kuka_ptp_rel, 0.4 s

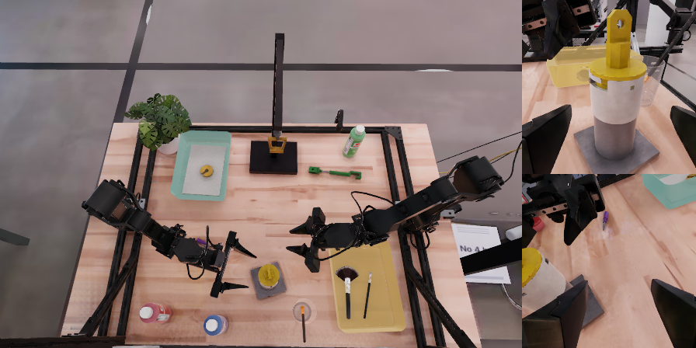R joints 20 88 34 21 20 31, -80 -64 120, 5 87 -50, 94 -21 -27, 49. L joints -26 112 27 74 -13 -3, -165 59 105, -23 -96 -18, -97 24 0, 79. Camera -296 12 1025, 43 2 -90, 1 -100 -1

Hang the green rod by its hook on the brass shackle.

R: PTP_REL {A1 -10.32, A2 -7.36, A3 0.33, A4 -21.50, A5 -2.46, A6 22.99}
R: GRIP(49.9)
L: GRIP(79.7)
